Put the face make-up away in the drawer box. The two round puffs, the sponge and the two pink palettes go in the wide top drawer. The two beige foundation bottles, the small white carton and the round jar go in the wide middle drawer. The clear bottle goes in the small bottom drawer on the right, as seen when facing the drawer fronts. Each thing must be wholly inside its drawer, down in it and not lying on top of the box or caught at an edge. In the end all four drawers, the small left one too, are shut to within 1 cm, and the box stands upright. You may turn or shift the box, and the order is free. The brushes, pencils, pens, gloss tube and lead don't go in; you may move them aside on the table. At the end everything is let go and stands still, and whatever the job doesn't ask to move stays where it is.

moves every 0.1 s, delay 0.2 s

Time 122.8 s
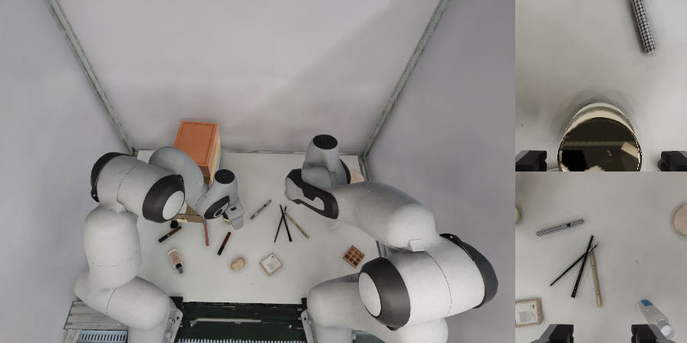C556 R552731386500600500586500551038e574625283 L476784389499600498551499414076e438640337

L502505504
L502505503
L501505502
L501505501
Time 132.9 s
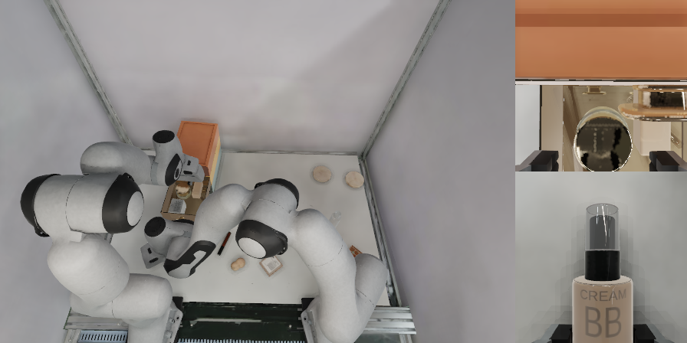C556 R425790345500600500414500449036e512663330 L428751409499600501600501492061e420628316

L478414443499493499500
L478416442499493498500
L479417442499493498500
L479418443499493498500
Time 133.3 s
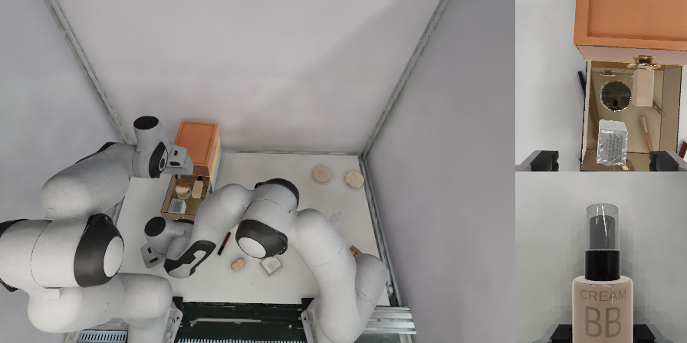C556 R425790345500600500414500449036e512663330 L422726398498600501600502498061e418625290

L480419444500493498500
L480419446500494499500
R500493500 L479418448499494499500
R500486500 L479417449499494499500
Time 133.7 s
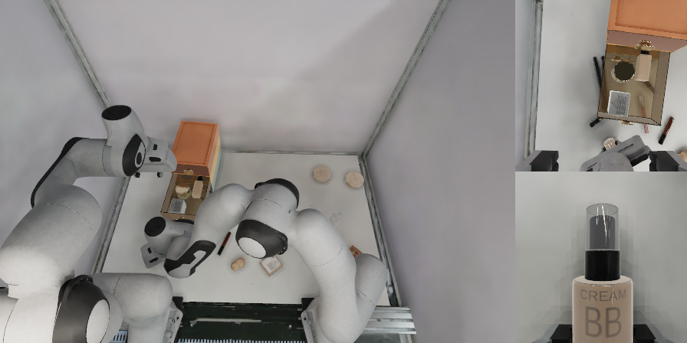C556 R425790345500600500414500449036e512663330 L414698381500600501600500507061e418630262

R502467503 L478416451499494499500
R503448507500502500500 L478416452498494500500
R510429520500506499500 L481423457498495500500
R516417531500510499500 L483430462498495500500
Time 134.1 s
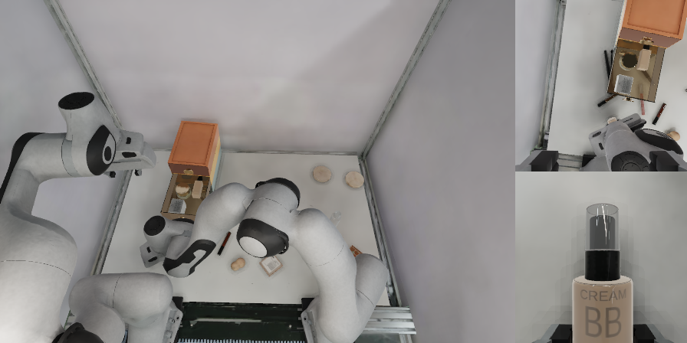C556 R424787346499600500414499449036e514661330 L408677368500600502599500513061e420637249

R522413538501512498500 L489447472497497499500
R526416540501513498500 L492462481497498499500
R525430534500511498500 L497478490496500499500
R522444527500510499500 L499488495496501499500
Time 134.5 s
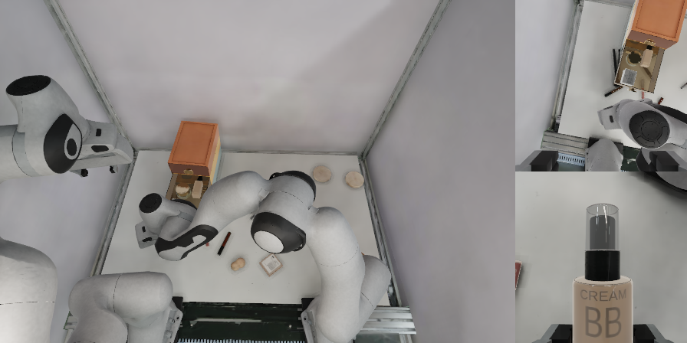C556 R426762358499600500408499461036e523650329 L402656356500600504598500519061e421641243

R522464533499513499500 L501494498496501499500
R523479543499516499500 L501495499496501500500
R526490560499522498500 L501495499496501500500
R527496574499527498500 L501495499496501500500
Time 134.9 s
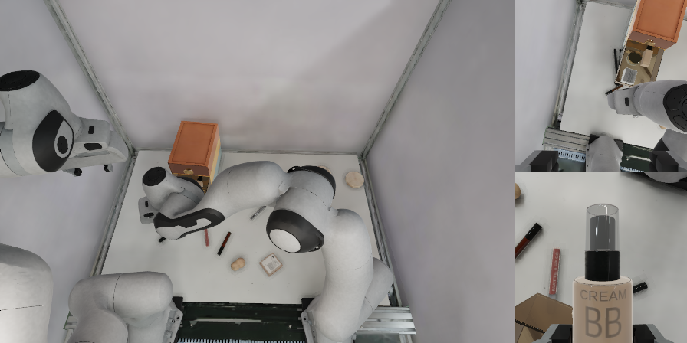C556 R432748369499600500404499473036e530644328 L402654355500600504598500519061e421640243

R523500573499526499500 L501495500497501500500
R517505567499524499500 L502496501
R508511545499518499500 L502498501
R500515525499512499500 L502499500
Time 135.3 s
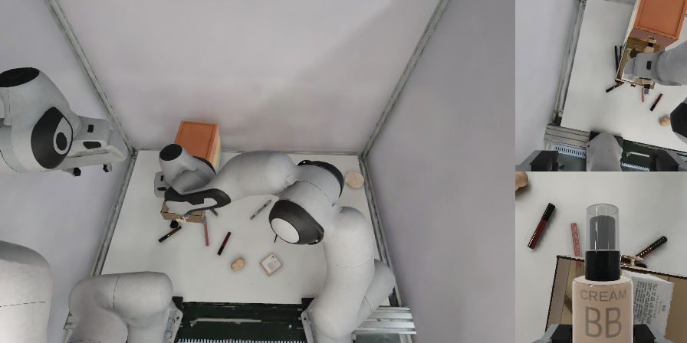C556 R441747392499600501400499497036e533646333 L402653355500600501598500520061e421640245

R495511509499507499500
R493505502499504499500
R493500501
R493497500
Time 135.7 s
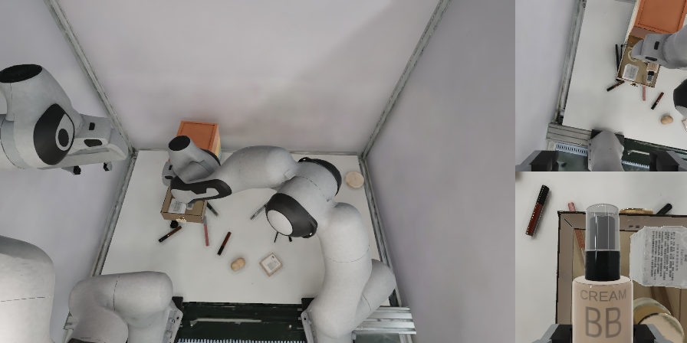C556 R443751398500600500400500506036e532649337 L402653355499600500598501519061e422639246

R494497500
R495497499
R496498499
R497500500
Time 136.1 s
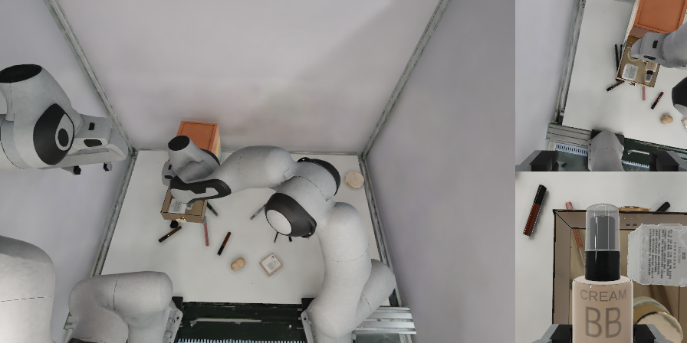C556 R442751398500600500400500507036e532649337 L402653355499600500598501518061e422639246

hold
R500501502
R501501501
hold
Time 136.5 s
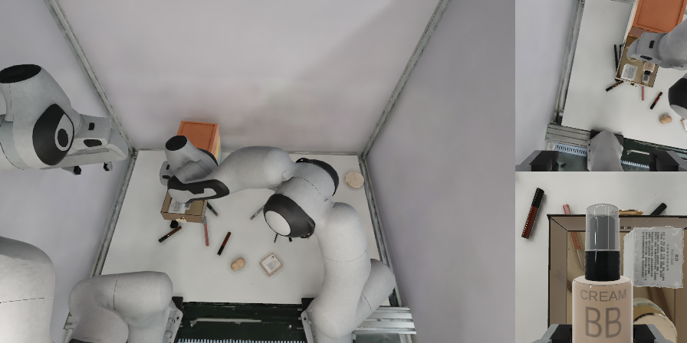C556 R441751398500600500400500508036e531650337 L402653355500600500598500518061e422639245

L500502500
L500502500
L500502500
R500505496 L500502500
R499510492501501500500
R500522492
R500531494
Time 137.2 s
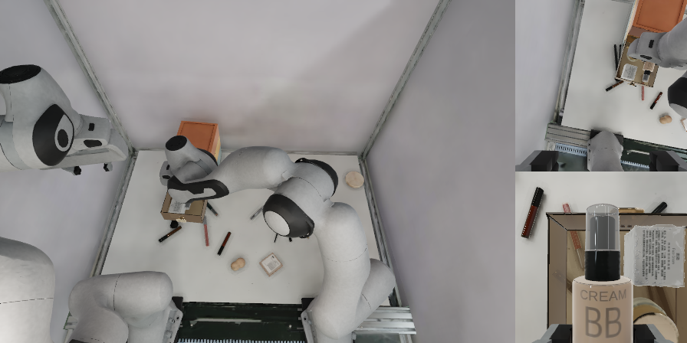C556 R441751398501600500400501508036e530650337 L402653355500600500598500518061e422639245

R502539497
R502542500
R503538501
R503536501
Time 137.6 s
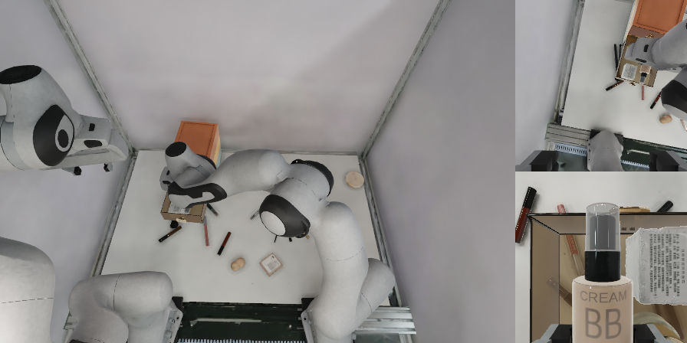C556 R440758396501600498400501509037e528653338 L402653355500600500598500518061e422639245

R502525500
R501513500503499501500
R500504500503499501500
R500499501503499501500
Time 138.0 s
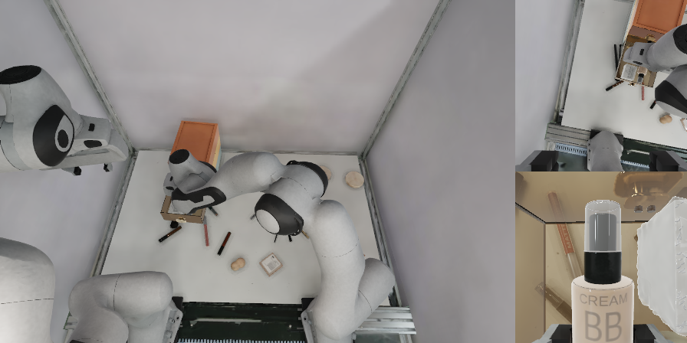C556 R441768396501600498400502510036e526657341 L402653355500600500598500518061e422639245

R500499501503499501500
R501499501503499501500
hold
R502500499
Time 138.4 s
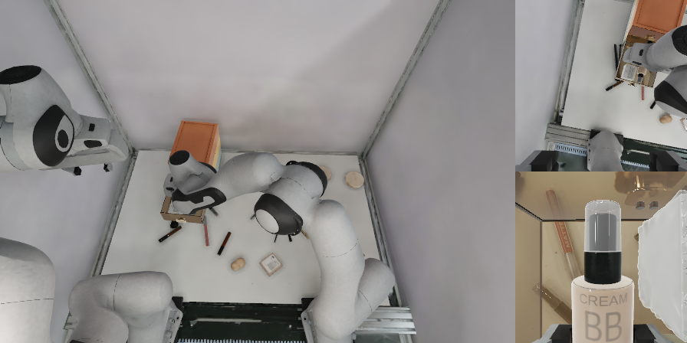C556 R441769396501600498400501509036e526657341 L402653355500600500598500518061e422639245

R503500498
R503499498
R503499498
R502498499
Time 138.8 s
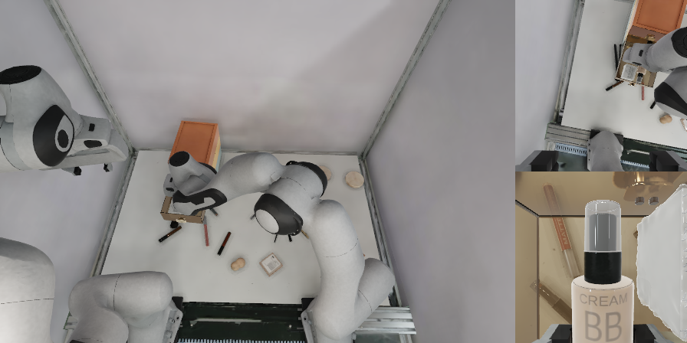C556 R441769397501600500400501509036e526657341 L402653355500600500598500518061e422639245

R502497499
R501498500
hold
hold
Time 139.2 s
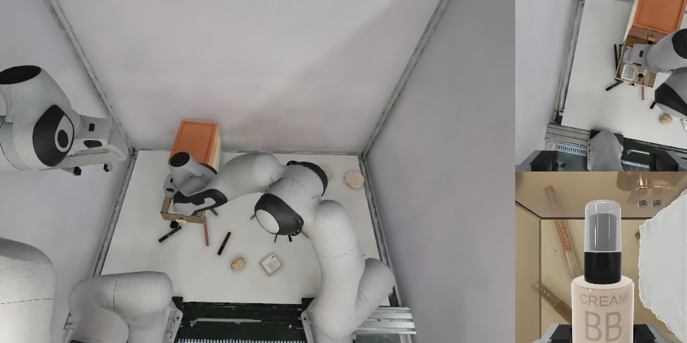C556 R441769396501600500400501509036e526657341 L402653355500600500598500518061e422639245

hold
hold
hold
hold
hold
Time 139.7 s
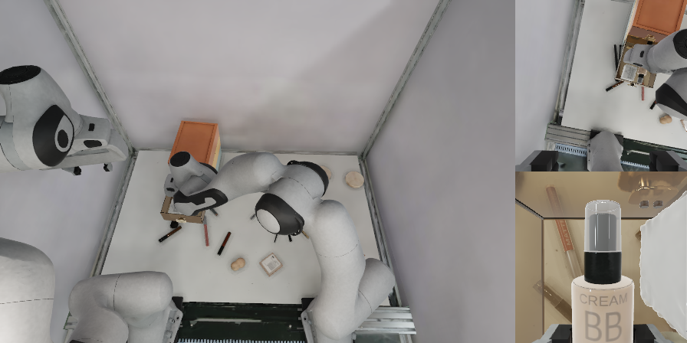C556 R441768396501600500400501509036e527656341 L402653355500600500598500518061e422639245

R500500500500500500514
R500500500500500500508
hold
hold
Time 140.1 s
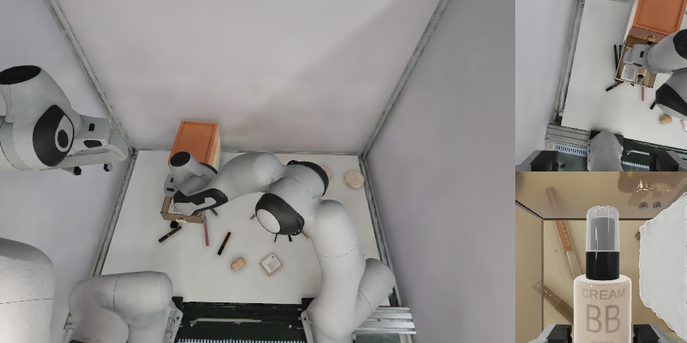C556 R441768396500600500400500509048e527656341 L402653355500600500598500518061e422639245

R500493500
R500487500
R500469500
R501454500
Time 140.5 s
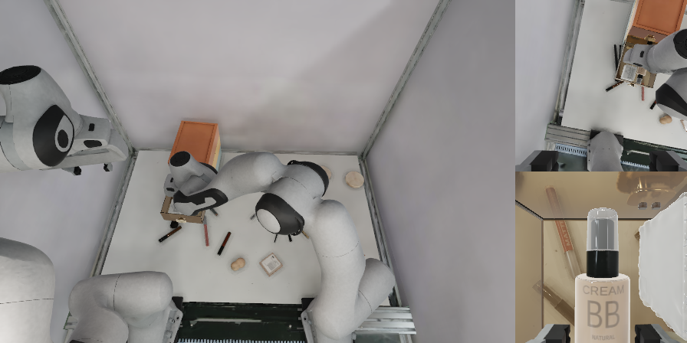C556 R441768396500600500400500509043e527656341 L402653355500600500598500518061e422639245

R501449495501500499500
R501450491503500499500
R496466474512500498513
R493483458520500496513
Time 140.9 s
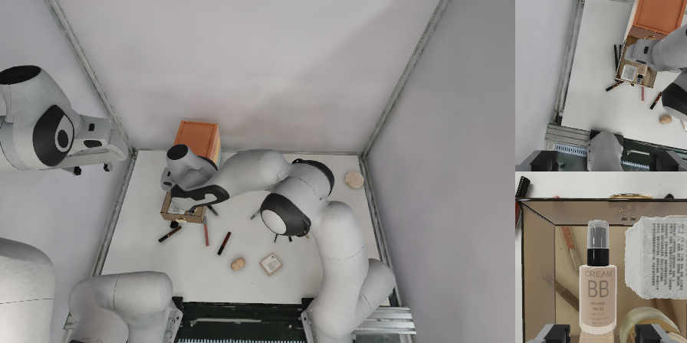C556 R440754397499600503400499509043e529651337 L402653355500600500598500518061e422639245

R489497445526500496506
R487504440529500496500
R488508441531501497500
R489510446531501498500
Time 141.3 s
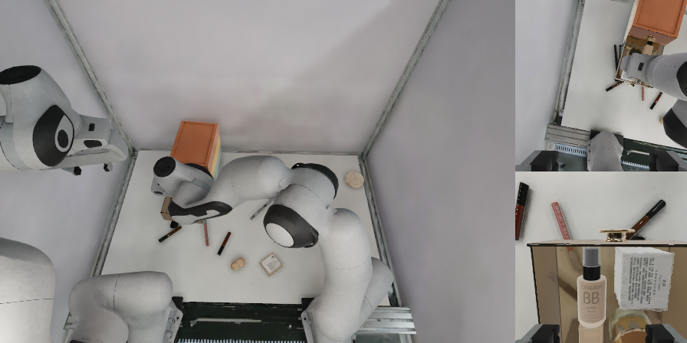C556 R436750384503596527400501508056e528645327 L402653355500600500598500518061e422639245

R492515458527501499500
R494518470521501499500
R498530488515502499500
R499542503510502499500
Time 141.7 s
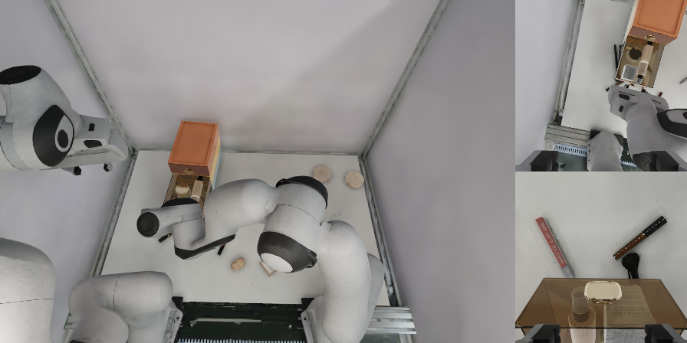C556 R432755367504585553400500507056e523644317 L402653355500600500598500519061e422639245

R500543511506502499500
R498539513503502499500
R494524511
R490512508
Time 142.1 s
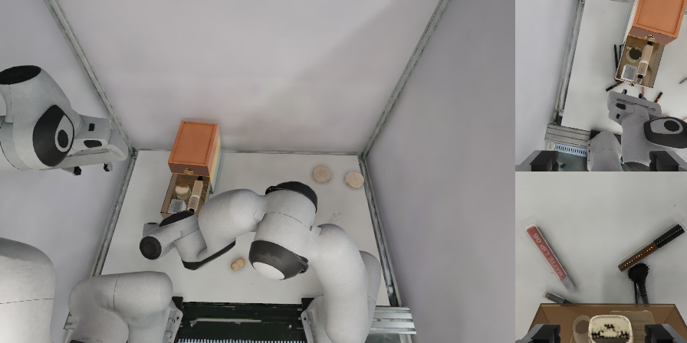C556 R434766366505581558400501508056e519647316 L402653355500600500598500519061e422639245

R488504506
R489501505
R490502504
R491503504
